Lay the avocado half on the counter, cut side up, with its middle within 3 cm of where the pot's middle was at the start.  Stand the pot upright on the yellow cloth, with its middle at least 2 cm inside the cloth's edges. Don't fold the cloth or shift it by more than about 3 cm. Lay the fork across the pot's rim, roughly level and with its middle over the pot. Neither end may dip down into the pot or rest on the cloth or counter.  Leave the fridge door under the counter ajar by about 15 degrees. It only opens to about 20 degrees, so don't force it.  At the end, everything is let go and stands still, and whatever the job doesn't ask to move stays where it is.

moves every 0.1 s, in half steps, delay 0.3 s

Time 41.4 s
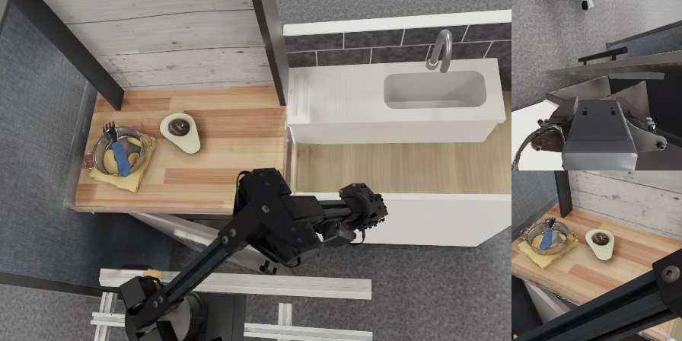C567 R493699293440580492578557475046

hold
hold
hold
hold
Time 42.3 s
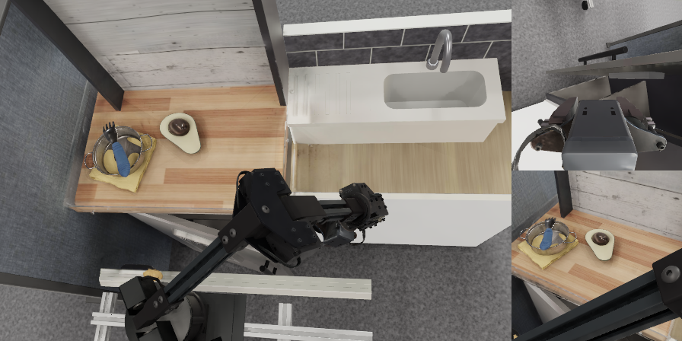C567 R493699293440580492578557475046

done
